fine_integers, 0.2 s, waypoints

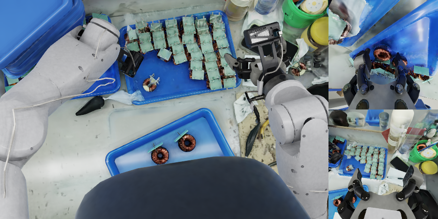R 461 -234 221, 82 13 -56, 17 -99 1, 121. L 555 159 28, 25 14 -96, -83 55 -14, 63. Camera 187 4 1034, 18 -2 -98, -11 -99 0
46133,-23396,22063,-27026,-2350,-14388,12060,55490,15928,2787,-13700,24963,71,6284

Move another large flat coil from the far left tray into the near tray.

46133,-23396,22063,-27026,-2350,-14388,12060,55570,16123,2116,-13669,24962,108,2202
